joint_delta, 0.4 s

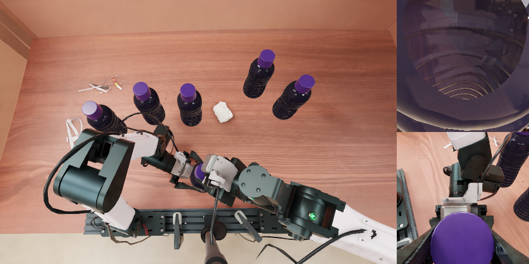R joints 65 48 37 -21 0 -1, 132 20 229, 38 76 -53, 90 -44 1, 46. L joints -19 106 37 -41 76 109, 136 30 85, -40 -89 -22, -92 40 1, 76. Camera 58 28 787, 31 1 -95, -2 -100 -2

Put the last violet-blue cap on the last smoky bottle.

R500554547439498502495 L499500500500500501494
